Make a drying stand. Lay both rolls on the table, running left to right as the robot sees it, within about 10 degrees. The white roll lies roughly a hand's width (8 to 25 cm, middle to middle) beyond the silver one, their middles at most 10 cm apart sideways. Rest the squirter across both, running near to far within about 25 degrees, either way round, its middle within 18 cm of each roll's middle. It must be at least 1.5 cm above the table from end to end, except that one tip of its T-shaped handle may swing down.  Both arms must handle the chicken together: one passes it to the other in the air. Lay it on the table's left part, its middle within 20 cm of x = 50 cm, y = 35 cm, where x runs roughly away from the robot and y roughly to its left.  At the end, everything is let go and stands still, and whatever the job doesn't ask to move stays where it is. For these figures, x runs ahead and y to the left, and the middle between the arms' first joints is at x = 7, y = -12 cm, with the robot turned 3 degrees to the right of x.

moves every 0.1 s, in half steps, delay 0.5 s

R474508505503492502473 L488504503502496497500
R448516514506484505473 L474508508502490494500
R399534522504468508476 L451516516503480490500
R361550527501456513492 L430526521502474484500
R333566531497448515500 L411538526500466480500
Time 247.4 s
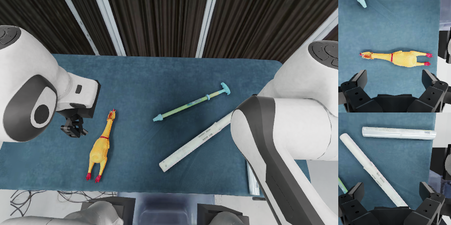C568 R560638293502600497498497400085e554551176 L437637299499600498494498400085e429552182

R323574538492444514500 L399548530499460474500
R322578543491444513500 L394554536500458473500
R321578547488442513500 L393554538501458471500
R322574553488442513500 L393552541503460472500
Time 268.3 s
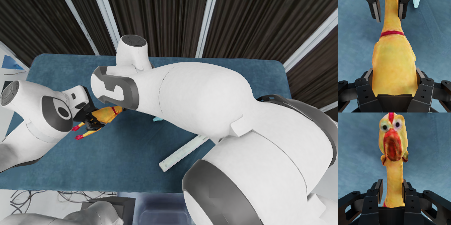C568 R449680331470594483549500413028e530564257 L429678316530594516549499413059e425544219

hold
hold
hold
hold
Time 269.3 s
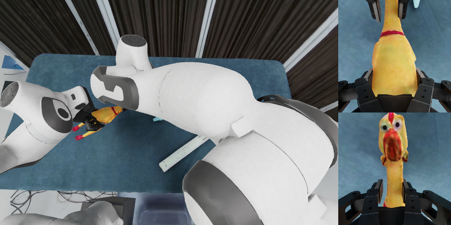C568 R449679331470594483549500413028e530563257 L429678316529594517550500413059e425544218

R507502508
R507502508
R505502506
R504502505
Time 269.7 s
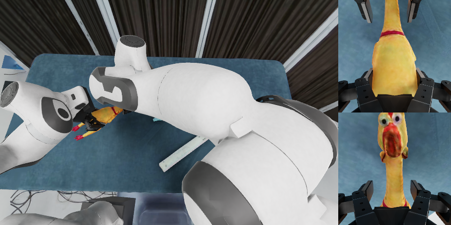C568 R448679330470594482550500413058e529563257 L429678316529594517550500413059e425544218

hold
hold
R506476505
R513452509
R525424513
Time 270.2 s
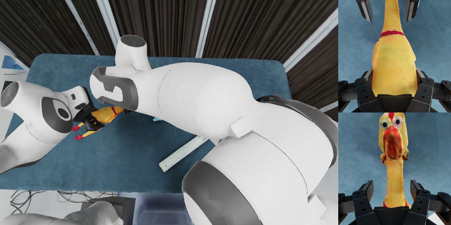C568 R448679331470594483549500413058e529563257 L429678316529594517550500413059e425544218

R535406513
R542396511
R534422505
R548442496500494497500 L483500503
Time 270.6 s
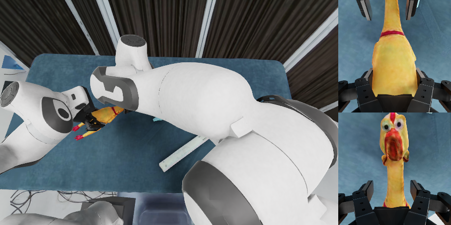C568 R449679331470594483550500413058e530563256 L429678316529594517549500413059e425544218

R563458485499488494500 L468502503
R579464476499482494500 L455502504
R594480467501478496500 L435504504
R600494459502476497500 L420508504
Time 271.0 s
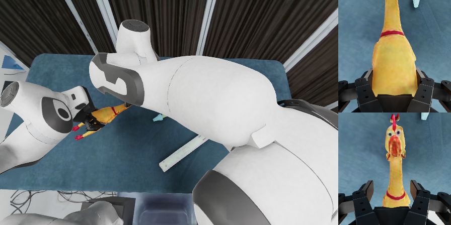C568 R453667334470594484549501413058e533559253 L429678316529594517549500413059e425544218

R604506450504476495500 L409510505
R580508455502480497500 L429512505
R577510453504480498506 L425516507494500498490
R579510454504480498506 L422520507493502500490
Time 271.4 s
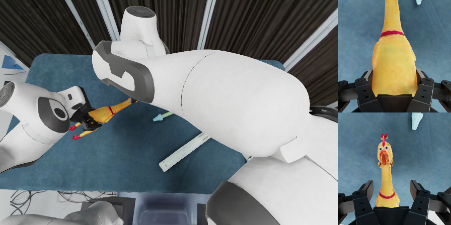C568 R461659334473595483553499415058e536556249 L425677316528594518550501413059e424544218

R590512452505478496506 L412522508493502500490
R573510462506482499500 L427522508493502500490
R576510461506482499500 L422522507493502500490
R580510459507480500500 L420522508493502500490
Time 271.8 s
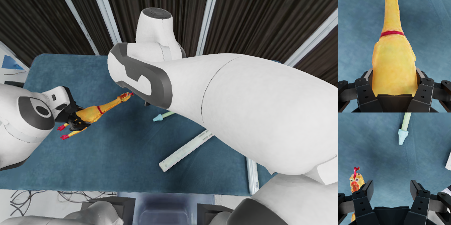C568 R474660330478596481560499420058e540552243 L413676316529594520550503414059e423544218

R589514456508478499500 L410522508493502500490
R573510465507482500500 L427522508494502498490
R576510461508482499500 L424524509494502498490
R578510461508480499500 L421528509494502498490
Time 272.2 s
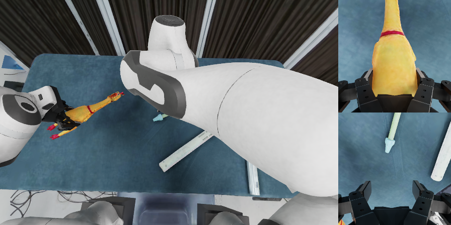C568 R484662325481596480566498425064e543550238 L403677317529594520551503414059e422544222

R588512458508478499500 L414530512494500498490
R572510463507482500500 L429528512
R576510464507482500500 L435546514
R580510462508480499500 L441560516
